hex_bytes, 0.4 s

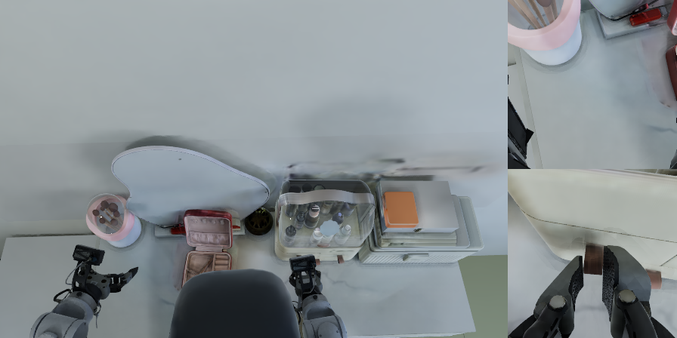R 137 1217 296, -17 47 87, 98 0 19, 15. L -387 1097 265, 18 59 79, 98 -1 -22, 121. Camera 1299, 0 89 45, 100 0 0

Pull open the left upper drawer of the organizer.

7E77EB7D28168007F4FFF800800800800800800000
